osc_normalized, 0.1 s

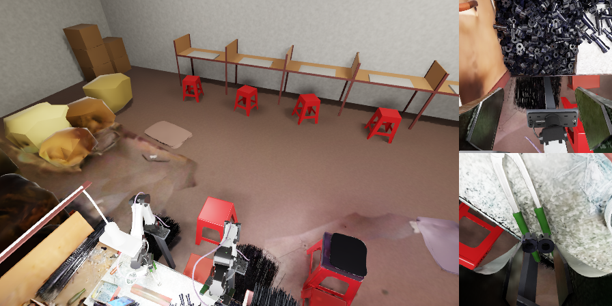R 234 -166 58, 20 23 -95, 63 -77 -5, 36. L 279 351 310, 51 1 -86, -3 -100 -3, 87. Camera 534 513 1500, -69 -28 -67, -38 93 0

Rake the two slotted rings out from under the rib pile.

[-0.008, 0.092, -0.001, 0.003, 0.004, 0.006, 1.00, 0.000, 0.000, 0.000, 0.000, 0.000, 0.000, -1.00]
